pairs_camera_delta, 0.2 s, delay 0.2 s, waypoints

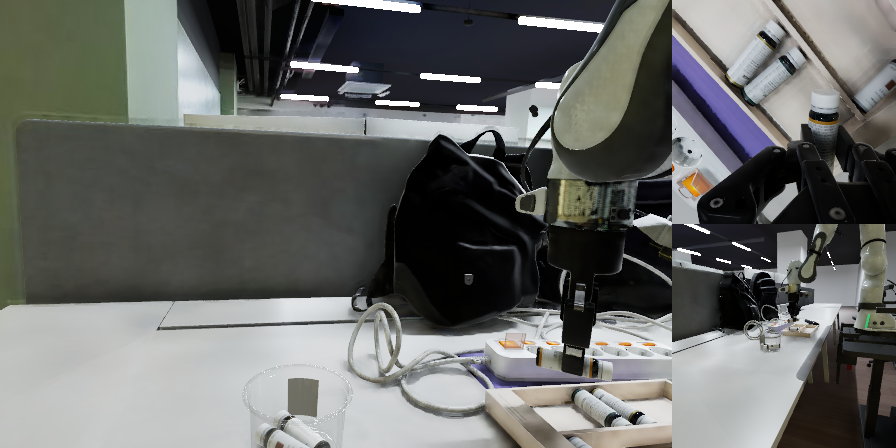R 289 164 484, -1 99 14, -53 11 -84, 23. Camera 311, 4 -99 -13

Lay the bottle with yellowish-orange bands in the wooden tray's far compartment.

position x=-2 y=+28 z=+10 rotation rx=-0.7 ry=-1.4 rz=+1.3 grip=-23
